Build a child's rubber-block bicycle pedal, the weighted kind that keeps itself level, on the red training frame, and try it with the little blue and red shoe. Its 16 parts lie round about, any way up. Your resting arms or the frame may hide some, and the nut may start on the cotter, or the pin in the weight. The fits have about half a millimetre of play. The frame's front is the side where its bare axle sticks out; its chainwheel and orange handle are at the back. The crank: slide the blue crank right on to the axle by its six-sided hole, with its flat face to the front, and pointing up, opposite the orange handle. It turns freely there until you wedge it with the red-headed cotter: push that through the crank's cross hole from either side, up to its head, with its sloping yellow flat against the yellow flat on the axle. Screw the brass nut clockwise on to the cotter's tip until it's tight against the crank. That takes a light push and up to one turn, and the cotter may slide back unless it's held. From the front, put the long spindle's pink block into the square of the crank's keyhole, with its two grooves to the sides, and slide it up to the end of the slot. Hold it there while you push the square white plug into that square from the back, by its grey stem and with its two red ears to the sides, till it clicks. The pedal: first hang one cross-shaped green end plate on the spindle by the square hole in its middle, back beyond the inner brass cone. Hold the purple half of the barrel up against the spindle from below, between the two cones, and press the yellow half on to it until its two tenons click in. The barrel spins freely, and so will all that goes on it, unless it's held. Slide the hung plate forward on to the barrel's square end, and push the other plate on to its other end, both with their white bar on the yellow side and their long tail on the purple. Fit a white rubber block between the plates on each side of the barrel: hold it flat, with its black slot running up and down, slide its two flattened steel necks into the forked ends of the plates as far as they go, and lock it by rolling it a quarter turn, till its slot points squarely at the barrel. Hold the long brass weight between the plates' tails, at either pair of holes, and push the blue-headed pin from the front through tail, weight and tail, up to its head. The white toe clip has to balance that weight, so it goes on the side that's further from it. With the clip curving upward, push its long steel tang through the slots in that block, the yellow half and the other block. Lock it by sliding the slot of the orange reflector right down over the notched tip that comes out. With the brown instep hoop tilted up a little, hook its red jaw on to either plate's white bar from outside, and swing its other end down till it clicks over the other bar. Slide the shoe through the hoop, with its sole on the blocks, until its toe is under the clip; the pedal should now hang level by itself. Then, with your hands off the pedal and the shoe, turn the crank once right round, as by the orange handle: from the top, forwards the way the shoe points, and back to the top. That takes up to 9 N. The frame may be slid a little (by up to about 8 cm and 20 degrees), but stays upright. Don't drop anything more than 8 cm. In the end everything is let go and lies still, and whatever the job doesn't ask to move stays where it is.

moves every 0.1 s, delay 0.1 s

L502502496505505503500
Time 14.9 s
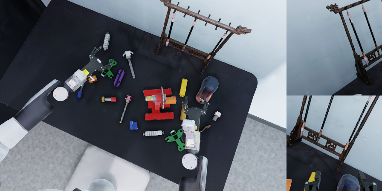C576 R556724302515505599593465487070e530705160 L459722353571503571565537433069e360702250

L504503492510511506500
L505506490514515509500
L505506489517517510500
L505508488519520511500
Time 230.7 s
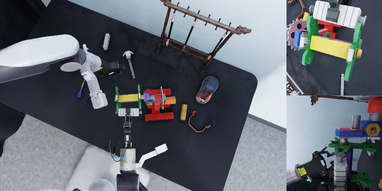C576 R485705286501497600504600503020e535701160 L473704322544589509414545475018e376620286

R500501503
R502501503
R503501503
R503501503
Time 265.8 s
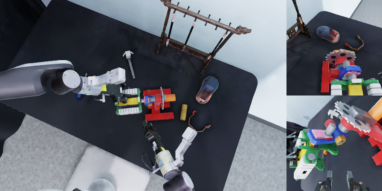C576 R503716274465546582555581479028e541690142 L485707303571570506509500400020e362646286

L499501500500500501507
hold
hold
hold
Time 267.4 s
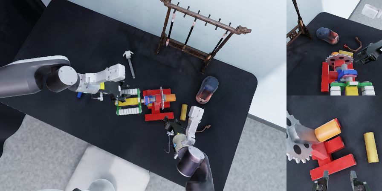C576 R530735281490578562590533473041e547688161 L484698303569572506509499400028e361643286

R523518510493496488500 L494482498
R518513509495497491500 L496483499
R515511509497498492500e504492516 L499489500
R517515507496497491500e505491515 L501493499
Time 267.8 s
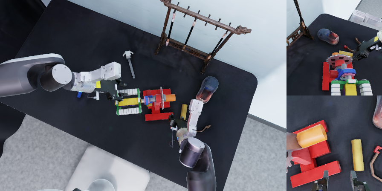C576 R538741284498583556595519475041e547688168 L482695302569572506509499400028e359642285

R518514507496497491500 L502494499
R513510506497498494500 L502494499
R508510505497499496500 L502494499
R507509504498499496500 L502494499
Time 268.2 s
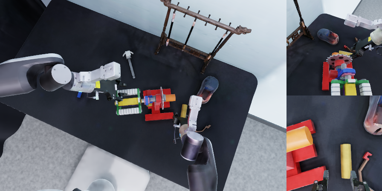C576 R544746286506585552597507478041e548686173 L481694302570572506509499400028e359642284

R505507503498499497500e504491507 L502496499
R505506502498499498500e506490506 L501498500
R508503502499499497500
R507504502499499497500
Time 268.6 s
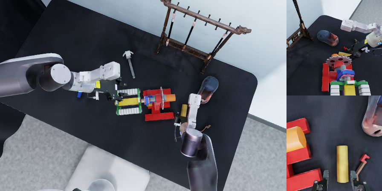C576 R546749287508587549598503479041e549684176 L482693302570571506509499400028e359641284

R505506502499499497500
R503504502
R500502501
Re502495502
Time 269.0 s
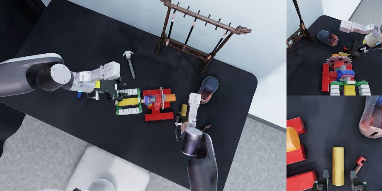C576 R548750287511587549598499480041e549683177 L482693302570571506509500400028e359641284

Re502495502
R502500500
hold
hold
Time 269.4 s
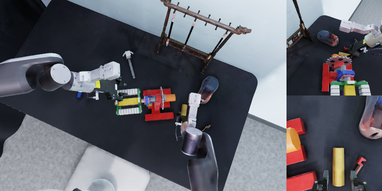C576 R548750288511587549598499480041e550682177 L482693302570571506509500400028e359641284

hold
hold
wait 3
R501505504
R501510506499500499500
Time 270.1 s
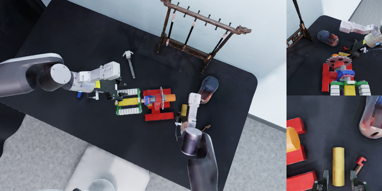C576 R548751288511587549598499480041e550682177 L482693302570571506509500400028e359641284

R499509505
R498507505
R500507505
R499507504
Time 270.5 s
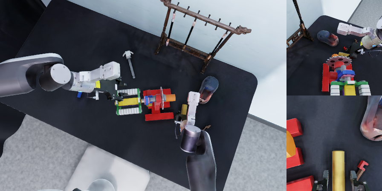C576 R549755289511587548598498480041e549683180 L482693302570571506509500400028e359641284

R500506504
R500504503e502496504
R500504503e502495505
R501505503
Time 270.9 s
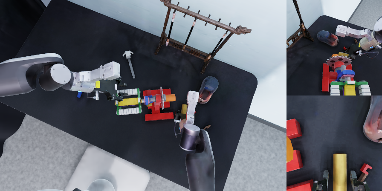C576 R548757291511587548598498480041e548683182 L482693302570571506509500400028e359641284

R501504502
R499501501
hold
hold
